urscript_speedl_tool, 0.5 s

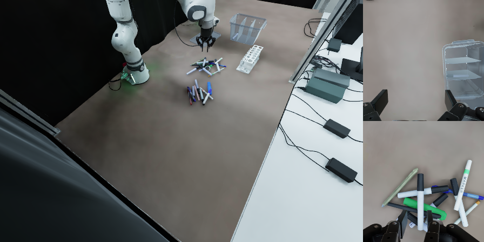R 134 724 1110, 0 100 1, 98 0 -21, 34. L 670 384 1560, 3 100 6, -61 7 -79, 88. Camera 862, -5 83 55, 100 6 0

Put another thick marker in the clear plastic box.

speedl(in_tool([0.000, 0.000, 0.007, 0.00, 0.00, 0.00]), a=5) # right
rq_move(157) # right
speedl(in_tool([0.000, 0.000, 0.000, 0.00, 0.00, 0.00]), a=5) # left
rq_move(0) # left
